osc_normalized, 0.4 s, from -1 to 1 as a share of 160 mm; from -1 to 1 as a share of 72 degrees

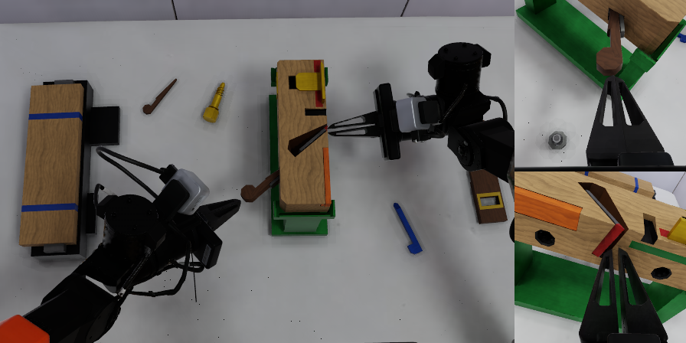R 384 -60 135, -10 99 -9, 95 12 28, 5. L 274 86 131, 49 -75 -44, -76 -62 22, 0. Camera 75 57 913, 30 0 -95, -2 -100 0

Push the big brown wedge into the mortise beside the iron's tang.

[0.004, 0.001, -0.006, 0.000, 0.000, 0.000, 0.90, 0.001, -0.003, -0.011, -0.035, -0.025, 0.005, 1.00]
